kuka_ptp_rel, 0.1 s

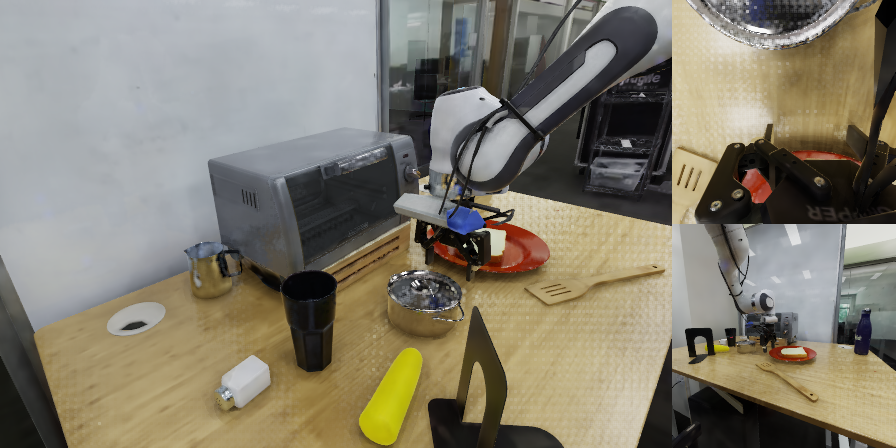R joints -22 33 16 -108 -17 138 95, 624 -82 11, -3 -3 -100, 100 -2 -3, 88. Camera 312 519 411, 66 -63 -41, -70 -72 -3

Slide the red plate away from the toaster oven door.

PTP_REL {A1 -0.91, A2 0.20, A3 -0.26, A4 0.41, A5 0.15, A6 -0.17, A7 -1.34}
